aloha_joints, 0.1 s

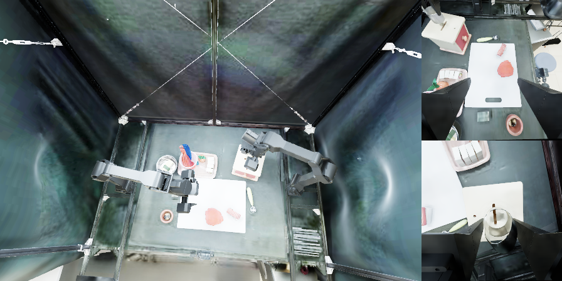R joints -32 83 71 -68 -2 -8, 141 -219 168, 6 16 -98, 92 -38 -1, 46. L joints -10 91 87 -51 -5 -7, -67 59 224, -3 -57 -82, -100 5 0, 85. Camera -245 -32 1245, 40 2 -92, 2 -100 -2
[-0.177, 1.590, 1.515, -0.894, -0.080, -0.118, 0.99, -0.559, 1.457, 1.240, -1.182, -0.030, -0.148, 0.53]

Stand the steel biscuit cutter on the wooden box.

[-0.177, 1.590, 1.515, -0.894, -0.080, -0.118, 1.00, -0.559, 1.461, 1.224, -1.166, -0.030, -0.152, 0.00]
